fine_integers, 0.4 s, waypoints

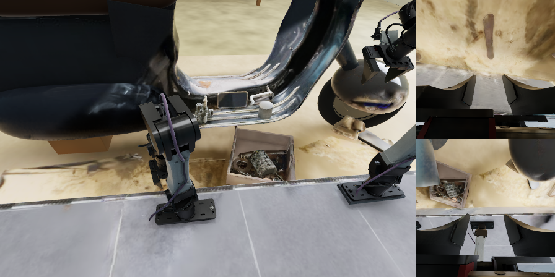R 275 -382 238, 45 0 -89, -1 -100 0, 87. L 165 405 -122, 21 5 -98, 24 -97 0, 68. Camera -323 303 593, 71 -9 -70, -12 -99 0
27482,-38198,23755,30568,-236,7231,8700,16523,40454,-12232,-30758,-3739,-3411,6811

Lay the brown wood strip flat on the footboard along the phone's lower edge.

27474,-38191,23767,30569,-229,7235,8700,21817,41161,-20765,-29981,-4418,-5045,6802
